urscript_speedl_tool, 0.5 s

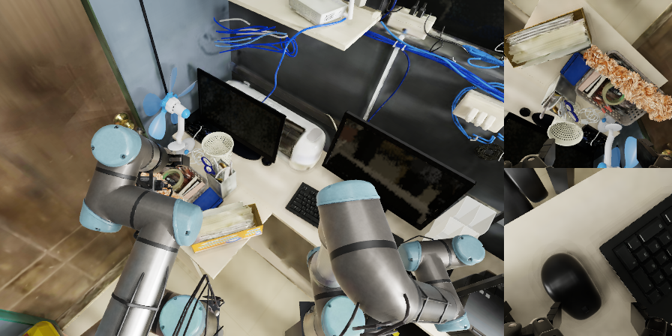R 600 1023 284, 6 99 13, -33 -11 94, 76. L -230 662 468, 2 87 49, -100 1 1, 88. Camera 1086, 2 82 57, 100 -2 0

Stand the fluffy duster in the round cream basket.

speedl(in_tool([-0.008, 0.040, 0.013, -0.07, 0.02, 0.83]), a=5) # right
rq_move(31) # right
speedl(in_tool([0.000, 0.000, 0.000, 0.00, 0.00, 0.00]), a=5) # left
rq_move(0) # left
